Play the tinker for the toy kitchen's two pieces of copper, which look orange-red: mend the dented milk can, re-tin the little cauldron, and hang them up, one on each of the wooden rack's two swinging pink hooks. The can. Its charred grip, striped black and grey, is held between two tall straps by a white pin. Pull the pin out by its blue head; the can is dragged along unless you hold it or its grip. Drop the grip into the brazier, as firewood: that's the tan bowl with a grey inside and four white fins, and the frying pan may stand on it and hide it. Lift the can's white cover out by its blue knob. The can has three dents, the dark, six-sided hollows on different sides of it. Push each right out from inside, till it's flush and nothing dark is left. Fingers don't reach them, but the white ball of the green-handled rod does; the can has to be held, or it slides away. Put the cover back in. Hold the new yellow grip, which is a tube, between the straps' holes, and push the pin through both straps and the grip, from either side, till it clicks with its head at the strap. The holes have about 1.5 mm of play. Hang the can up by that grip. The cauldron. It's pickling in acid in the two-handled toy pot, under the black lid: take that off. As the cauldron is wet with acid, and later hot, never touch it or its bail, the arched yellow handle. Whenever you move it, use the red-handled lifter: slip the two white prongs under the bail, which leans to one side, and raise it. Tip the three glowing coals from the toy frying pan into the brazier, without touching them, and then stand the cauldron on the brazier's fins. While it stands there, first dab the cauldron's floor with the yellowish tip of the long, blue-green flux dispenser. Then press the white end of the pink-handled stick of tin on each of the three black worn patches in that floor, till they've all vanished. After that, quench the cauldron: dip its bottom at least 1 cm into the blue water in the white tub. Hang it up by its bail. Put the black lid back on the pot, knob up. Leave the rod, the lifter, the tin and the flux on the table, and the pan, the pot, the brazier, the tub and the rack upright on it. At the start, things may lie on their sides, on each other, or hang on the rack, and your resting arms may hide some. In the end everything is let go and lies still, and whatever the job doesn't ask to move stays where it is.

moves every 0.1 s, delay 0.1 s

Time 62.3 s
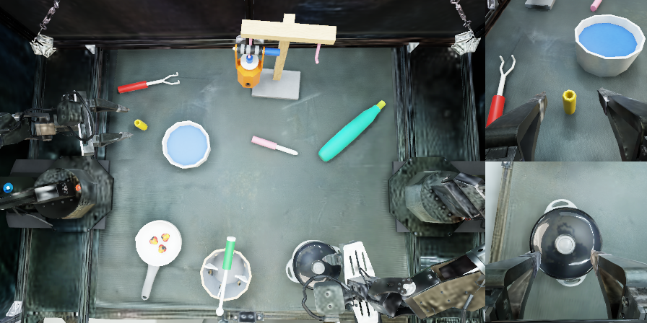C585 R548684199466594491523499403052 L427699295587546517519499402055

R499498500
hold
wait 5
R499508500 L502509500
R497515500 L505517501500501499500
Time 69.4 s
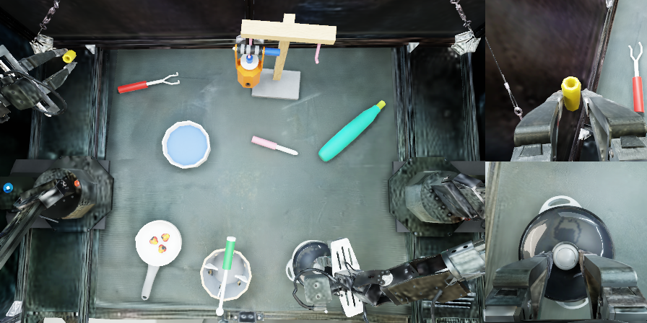C585 R546698198465593491523499403026 L404662326562534571536568436019

L483461518514492505490
L484460520514492505490
L484457522514491505490
L486457523514491504490
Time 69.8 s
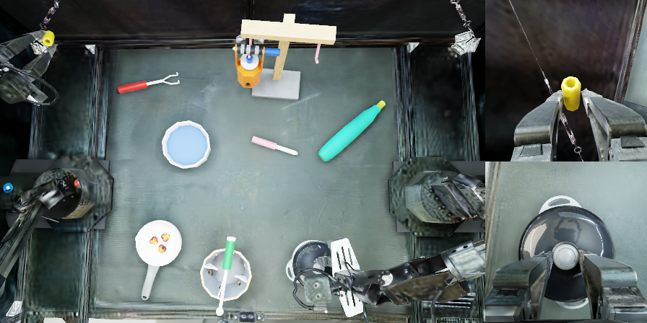C585 R546698198465593491523499403026 L398651331553527580535579450019

L489457524513492503490
L491456526513492503490
L491456528513491503490
L493467522509493501490
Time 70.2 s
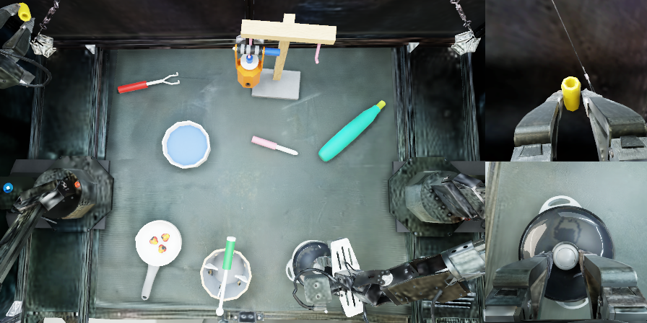C585 R546698198465593491523499403026 L394638338543517588534588466019

L497470525507493500490
L498469532506491500490
L500466537507490501490
L500473527506493500490
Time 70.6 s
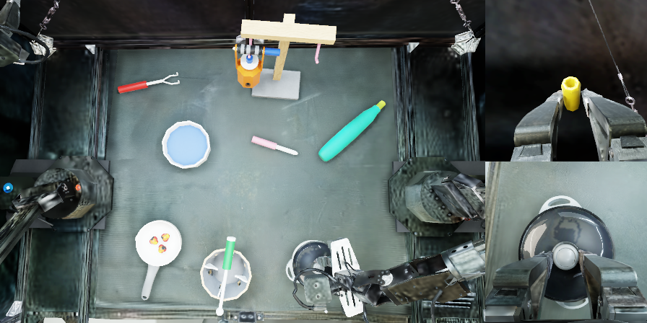C585 R546698198465593491523499403026 L392630347535512593534591476019

L504478529503492499490
L507480534501489500490
L512482534500490500490
L519487530498490501490
